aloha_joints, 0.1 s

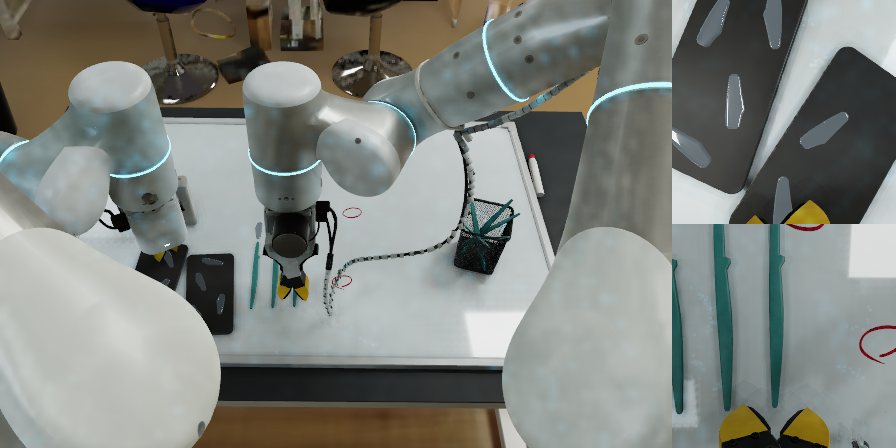R joints -140 30 3 105 -68 43 156, 578 79 29, -9 1 -100, -2 -100 0, 17. L joints 125 59 41 109 65 61 44, 671 304 30, 0 0 -100, -38 92 0, 7. Camera 61 34 836, 64 -3 -77, -3 -100 1
[2.173, 1.032, 0.711, 1.911, 1.136, 1.072, 0.762, 0.05, -2.440, 0.528, 0.059, 1.827, -1.183, 0.743, 2.715, 0.12]

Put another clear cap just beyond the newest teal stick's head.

[2.187, 1.048, 0.695, 1.923, 1.128, 1.060, 0.770, 0.00, -2.441, 0.613, 0.093, 1.897, -1.261, 0.738, 2.733, 0.12]
